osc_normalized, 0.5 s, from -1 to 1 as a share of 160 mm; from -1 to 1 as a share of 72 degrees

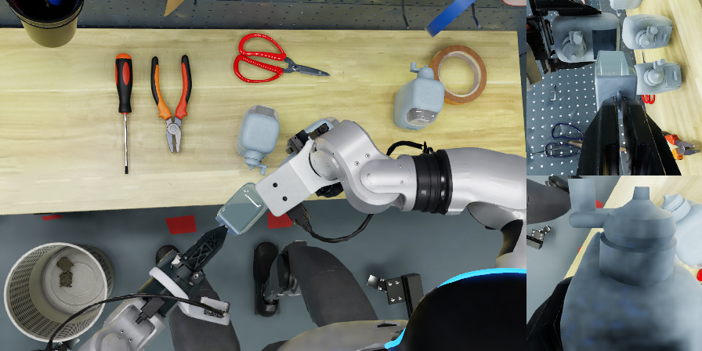R 231 8 153, -1 0 -100, 81 59 -1, 60. L 143 126 146, 71 -69 -15, -11 10 -99, 4. Camera 148 202 876, 10 -18 -98, 0 -98 18

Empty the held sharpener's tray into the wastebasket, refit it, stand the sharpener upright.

[0.000, 0.000, 0.000, 0.000, 0.000, 0.000, 0.52, 0.043, -0.088, -0.004, 0.000, 0.000, 0.000, 1.00]
